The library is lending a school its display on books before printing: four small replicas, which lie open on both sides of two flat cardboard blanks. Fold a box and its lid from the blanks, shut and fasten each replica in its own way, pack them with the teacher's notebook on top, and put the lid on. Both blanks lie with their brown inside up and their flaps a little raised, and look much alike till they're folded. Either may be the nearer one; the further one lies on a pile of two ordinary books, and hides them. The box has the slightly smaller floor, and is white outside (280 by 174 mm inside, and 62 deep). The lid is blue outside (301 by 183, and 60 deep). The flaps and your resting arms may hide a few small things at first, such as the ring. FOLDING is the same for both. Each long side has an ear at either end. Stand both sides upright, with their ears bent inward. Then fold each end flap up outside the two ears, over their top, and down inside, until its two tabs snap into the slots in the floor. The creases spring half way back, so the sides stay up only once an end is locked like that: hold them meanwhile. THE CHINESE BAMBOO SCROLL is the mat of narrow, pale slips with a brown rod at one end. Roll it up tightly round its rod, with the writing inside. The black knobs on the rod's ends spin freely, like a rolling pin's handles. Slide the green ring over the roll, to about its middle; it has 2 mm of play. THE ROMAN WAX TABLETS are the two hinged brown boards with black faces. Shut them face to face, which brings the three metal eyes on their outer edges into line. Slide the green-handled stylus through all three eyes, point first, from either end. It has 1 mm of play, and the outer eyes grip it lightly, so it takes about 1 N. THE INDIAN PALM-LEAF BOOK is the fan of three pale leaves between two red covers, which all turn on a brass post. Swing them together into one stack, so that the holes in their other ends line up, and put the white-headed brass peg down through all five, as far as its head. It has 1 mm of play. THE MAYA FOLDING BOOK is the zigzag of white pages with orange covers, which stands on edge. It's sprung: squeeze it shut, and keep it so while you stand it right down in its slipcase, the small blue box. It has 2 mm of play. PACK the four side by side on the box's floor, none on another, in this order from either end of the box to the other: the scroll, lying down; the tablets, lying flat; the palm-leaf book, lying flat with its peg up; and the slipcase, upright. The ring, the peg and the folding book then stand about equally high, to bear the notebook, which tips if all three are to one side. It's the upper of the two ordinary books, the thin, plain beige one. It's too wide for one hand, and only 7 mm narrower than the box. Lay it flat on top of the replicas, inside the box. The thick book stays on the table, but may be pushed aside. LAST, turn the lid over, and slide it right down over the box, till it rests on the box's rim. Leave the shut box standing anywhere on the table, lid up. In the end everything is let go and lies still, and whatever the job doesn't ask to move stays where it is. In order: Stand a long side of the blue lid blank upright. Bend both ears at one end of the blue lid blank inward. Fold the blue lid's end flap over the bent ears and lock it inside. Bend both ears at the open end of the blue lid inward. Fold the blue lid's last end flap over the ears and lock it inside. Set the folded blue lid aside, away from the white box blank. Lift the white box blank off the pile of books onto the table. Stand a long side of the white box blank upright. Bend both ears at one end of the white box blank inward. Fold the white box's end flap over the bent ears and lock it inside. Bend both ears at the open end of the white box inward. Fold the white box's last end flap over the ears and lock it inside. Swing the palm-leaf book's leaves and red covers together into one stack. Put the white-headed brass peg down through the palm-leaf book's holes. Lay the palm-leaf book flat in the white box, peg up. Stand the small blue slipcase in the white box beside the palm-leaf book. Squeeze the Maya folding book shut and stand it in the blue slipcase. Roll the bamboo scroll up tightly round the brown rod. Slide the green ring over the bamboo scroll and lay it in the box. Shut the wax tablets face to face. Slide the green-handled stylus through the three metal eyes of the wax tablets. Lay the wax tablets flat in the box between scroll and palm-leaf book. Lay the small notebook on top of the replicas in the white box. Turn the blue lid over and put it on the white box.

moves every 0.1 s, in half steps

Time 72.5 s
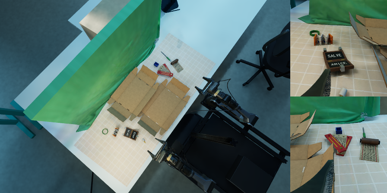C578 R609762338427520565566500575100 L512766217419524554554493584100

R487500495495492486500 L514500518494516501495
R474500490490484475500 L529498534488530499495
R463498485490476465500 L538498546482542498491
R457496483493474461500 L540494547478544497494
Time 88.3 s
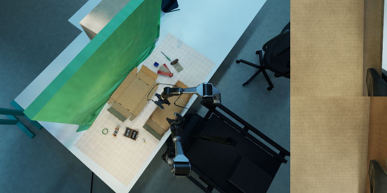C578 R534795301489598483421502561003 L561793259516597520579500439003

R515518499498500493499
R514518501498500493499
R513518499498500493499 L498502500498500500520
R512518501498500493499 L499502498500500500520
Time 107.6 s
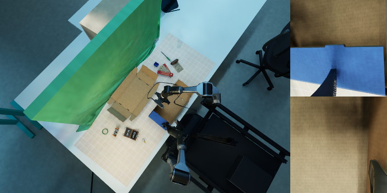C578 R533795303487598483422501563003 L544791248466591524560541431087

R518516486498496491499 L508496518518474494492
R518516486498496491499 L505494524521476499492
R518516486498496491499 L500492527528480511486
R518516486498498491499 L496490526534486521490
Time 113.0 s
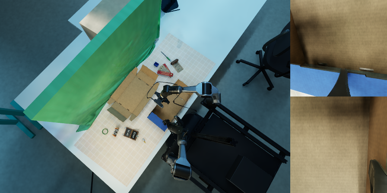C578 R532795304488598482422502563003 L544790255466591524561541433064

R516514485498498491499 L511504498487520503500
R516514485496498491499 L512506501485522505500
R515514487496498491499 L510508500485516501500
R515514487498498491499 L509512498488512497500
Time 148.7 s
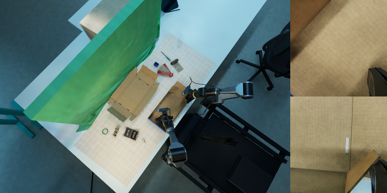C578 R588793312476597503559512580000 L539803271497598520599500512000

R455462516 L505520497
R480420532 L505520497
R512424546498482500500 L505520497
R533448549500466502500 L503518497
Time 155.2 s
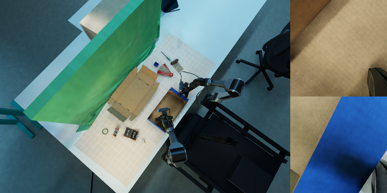C578 R578797322464591482517526595000 L538803271497598521599500513000

R475462484484542488500 L507520496
R476460490483540494514 L505520495
R477460494480540497506 L505520495
R481456502484538500508 L505520495
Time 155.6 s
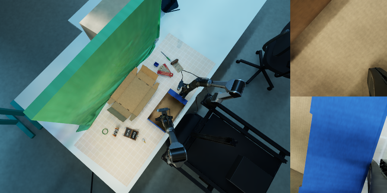C578 R577793319466592479538533586008 L538803271497598521599500513000

R484452506485536503500 L507520496
R483454510490524508520 L507520496
R485458513493512511517 L505520495
R478472507498504510525 L505520495
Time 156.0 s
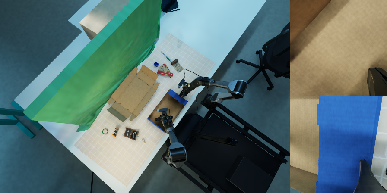C578 R576788317463590476550541576030 L538803271497598521599500513000

R473484500502502509517 L507520496
R468498494509502504518 L505520495
R467508490515504499511 L505520495
R467516492525508490500 L507520496
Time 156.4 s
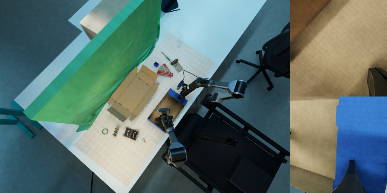C578 R574788314464590477551540576052 L538803271497598521599500513000

R472524497535508482500 L507520496
R476528505542510477489 L505520495
R479528509542510479489 L505520495
R482520514532508485493 L505520495
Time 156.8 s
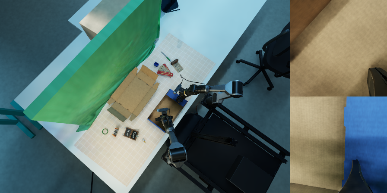C578 R572791311476597496558518580043 L538803271497598521599500513000

R488522518528506488483 L507520496
R495524521523504489484 L508520494
R499526522522504487490 L506520493
R497518520517502490500 L506520491494500499500
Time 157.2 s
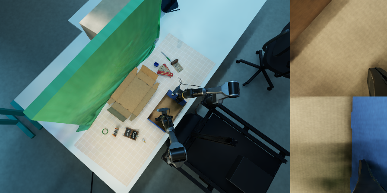C578 R571795312482598507561506579027 L538803272497598522599500513000

R499514520514502493483 L506520491494500499500
R501512521512500495484 L506520491494500499500
R499508520509500496492 L506520491494500499500
R496506516506498499500 L507520489494500499500
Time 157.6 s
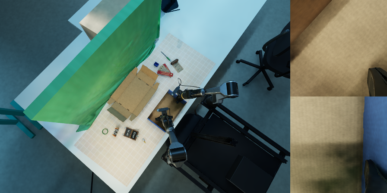C578 R572796313485598510562501579013 L539803272497598522599500513000

R496506516506498499500 L507520489494500499500
R496506516506498499488 L507520489492500498500
R496506516506498499488 L507520489492500498500
R495506513504500501493 L507520489492500498500
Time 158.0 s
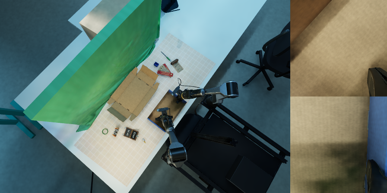C578 R572796314485598511561500579009 L539803272497597522599500513000

R495506511502502500493 L507520489492500498500
R496506509502502500493 L507520489492500498500
R496506509 L507520489492500498500
R496506509 L507520489492500498500
R496506509 L507520489492500498500
R496506509 L507520489492500498500
R496506509 L507520489492500498500
R496506509 L507520489492500498500
R496506509 L507520489492500498500
R496506509 L507520489492500498500
R496506509 L507520489492500498500
R496506509 L507520487492500498500
R496506509 L507520489492500498500
R496504509 L507520489492500498500
R496506509 L507520489492500498500
R496506509 L505490487492500498500
R496506509 L505460487492500498500
R496506509 L503440486494500499500
R496506509 L500414492
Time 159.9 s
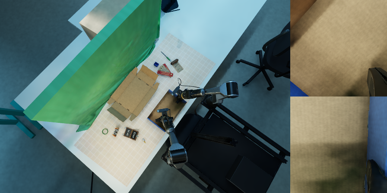C578 R572796314485598512561500579009 L539800268498599516599500513000

R496506509 L497398503
R496506509 L495400505
R496506509 L484410488
R496504509 L474418469
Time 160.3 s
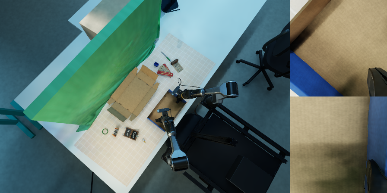C578 R572796314485598512561500579009 L537787266497599517599501513000

R497504505 L472426464
R497506505 L466440455
R497506505 L459454447
R497504505 L460464445
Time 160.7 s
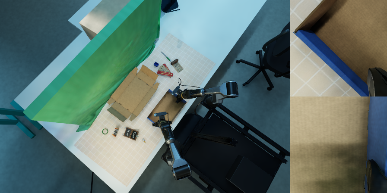C578 R572796315485598512562500579009 L530779258497598518599500514000

R499506506 L462470437
R497506503 L460472435
R497506503 L463474438
R497504503 L462474437
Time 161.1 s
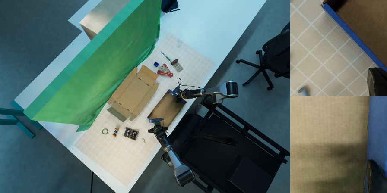C578 R572796315485598512562500579009 L522776248497598518599500514000

R497504503 L460474435
R497504503 L462474437
R497474505502500511493 L463474438
R497444505503500521493 L463474440502506499500
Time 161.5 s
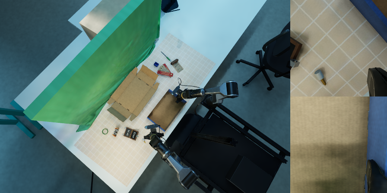C578 R573795315485598513562500579009 L515774236498598518599499514000

R495422503503498530493 L463474440502506499500
R490402500503498538493 L478478464504504501500
R488396497500498541493 L490478489506504501500
R490400498501500539493 L497480505507504504500
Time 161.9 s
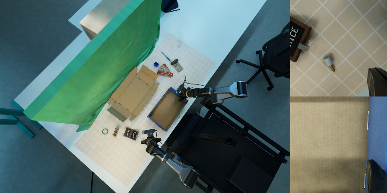C578 R572783316469594514561508579009 L511773229500599517599498514000

R495400503501502539493 L500480508505502503500
R500398508500504541493 L500480508505502503500
R504404511501504539493 L500482508505502503500
R519414525502510535493 L498486508
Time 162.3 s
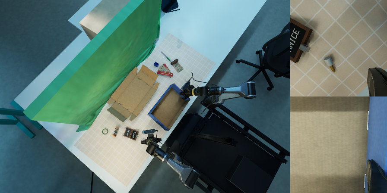C578 R573770318453587516561519577009 L511772230499598519599499513000

R530422538503516532493 L499490506
R537428544503518530493 L499494504
R543444551504522526493
R550458557506526520493
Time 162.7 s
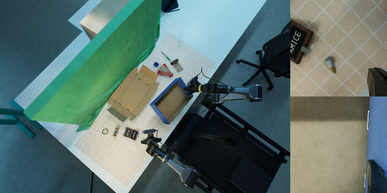C578 R580762326446580524568525569009 L511771230498598519599499513000

R554468558506526516493
R555472561505528514493
R555474563507530512493
R547476552505528512493
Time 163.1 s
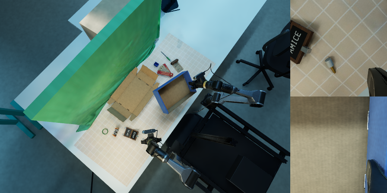C578 R590761337449578536579525556009 L511771230498598519599499513000

R547476552504530509493
R550476557504532509493
R544476550504528507493
R542476547504528507493
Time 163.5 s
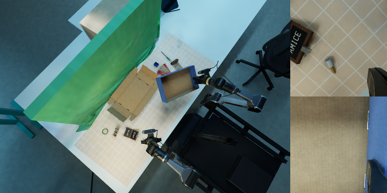C578 R599760347458578546588524540009 L511771230498598520599499513000

R546476550504530507493
R538476546504526507493
R540474549505528505493
R540472555503530505493
